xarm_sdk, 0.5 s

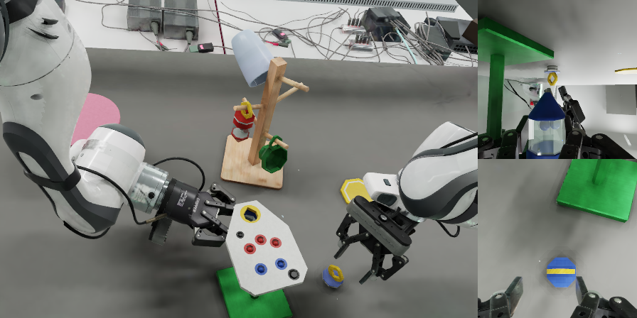R 191 -184 67, -24 33 -91, 86 51 -4, 62. L 266 39 114, -32 -92 -24, 95 -32 -3, 40. Camera -116 197 787, 63 -19 -75, -13 -98 14
right.set_servo_cartesian([191.4, -183.7, 67.3, -177.7, -23.9, 119.8])
right.set_gripper_position(616)
left.set_servo_cartesian([265.6, 39.0, 114.4, -172.9, 75.9, 78.0])
left.set_gripper_position(403)

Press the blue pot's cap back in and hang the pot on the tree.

right.set_servo_cartesian([200.8, -173.9, 70.2, -179.9, -25.1, 120.5])
right.set_gripper_position(615)
left.set_gripper_position(8)
